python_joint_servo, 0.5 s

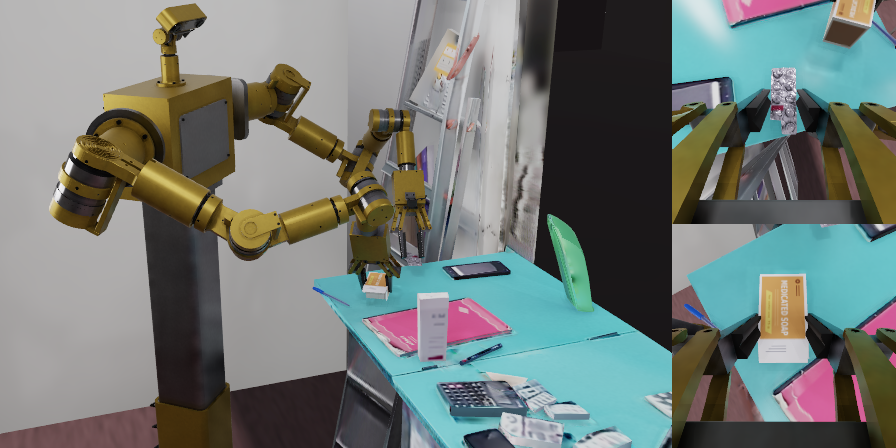R joints -28 85 55 -49 60 87 -57, 464 36 48, -6 53 -85, 99 13 1, 51. L joints 38 57 -53 -99 -63 88 6, 497 248 57, 23 -51 -83, -91 -42 1, 35. Camera 983 -1676 860, -32 88 -34, 94 34 0
right.servo_j([-0.482, 1.481, 0.959, -0.860, 1.043, 1.514, -1.000])
right.gripper.move(0.051)
left.servo_j([0.662, 0.987, -0.926, -1.735, -1.105, 1.535, 0.109])
left.gripper.move(0.035)

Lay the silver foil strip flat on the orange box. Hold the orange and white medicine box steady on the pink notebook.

right.servo_j([-0.495, 1.261, 1.027, -0.873, 1.101, 1.539, -1.051])
right.gripper.move(0.047)
left.servo_j([0.436, 1.287, -0.775, -1.390, -1.117, 1.472, 0.233])
left.gripper.move(0.030)
